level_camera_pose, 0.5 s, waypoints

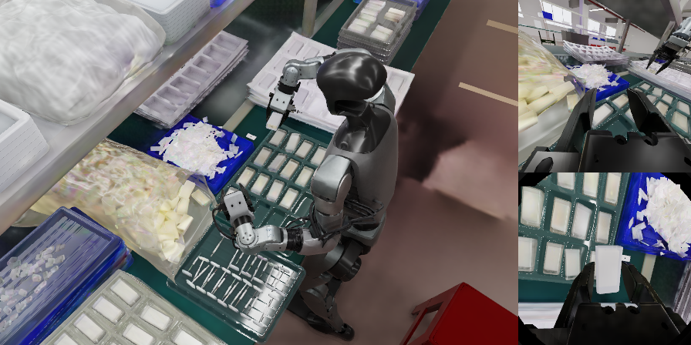R 49 963 929, -30 90 -32, -92 -19 33, 36. L -73 951 656, -28 4 96, 95 -16 28, 43. Camera 1070, 0 80 60, 100 0 0
R512741482470590468408481533036 L482738414472504596595484528043

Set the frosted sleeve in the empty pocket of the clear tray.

R512741482471590468408482533000 L486727385446520582582491556044
